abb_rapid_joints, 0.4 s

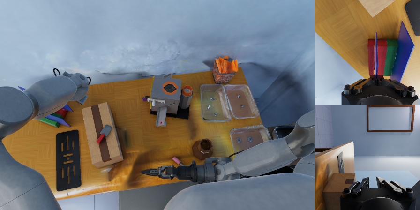R joints 19 40 -120 118 -40 -12 49, 233 66 173, 14 99 0, 0 0 100, 21. L joints 128 67 -47 -77 -13 22 46, 612 448 123, 28 57 -77, -89 45 0, 3. Camera 103 34 990, 44 -6 -90, -13 -99 0
T_ROB_R: MoveAbsJ [18.6,40.5,-119.6,117.9,-39.8,-11.9,48.7], vmax, fine, tool0;
T_ROB_R: g_MoveTo 20.7;
T_ROB_L: MoveAbsJ [127.9,67.4,-47.0,-76.8,-13.5,22.0,46.1], vmax, fine, tool0;
T_ROB_L: g_MoveTo 2.8;

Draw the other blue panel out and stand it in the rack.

T_ROB_R: g_MoveTo 21.6;
T_ROB_L: MoveAbsJ [129.2,67.3,-47.3,-76.0,-13.6,22.0,45.4], vmax, fine, tool0;
T_ROB_L: g_MoveTo 0.0;
